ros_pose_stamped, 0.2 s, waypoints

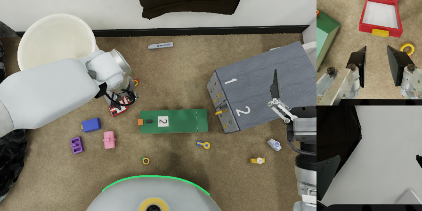R 464 -243 474, 98 13 18, -1 -80 61, 100. L 499 161 71, 3 -9 -100, 81 59 -3, 31. Camera 306 1 860, 19 8 -98, 3 -100 -7
right_pose: {position: {x: 0.4639, y: -0.2434, z: 0.4739}, orientation: {x: 0.591, y: 0.247, z: 0.740, w: 0.203}}
right_gripper: {position: 0.0996}
left_pose: {position: {x: 0.4987, y: 0.1608, z: 0.0714}, orientation: {x: 0.452, y: 0.891, z: -0.033, w: 0.032}}
left_gripper: {position: 0.0309}

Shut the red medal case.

left_pose: {position: {x: 0.4951, y: 0.1620, z: 0.0713}, orientation: {x: 0.504, y: 0.864, z: -0.003, w: 0.004}}
left_gripper: {position: 0.0322}
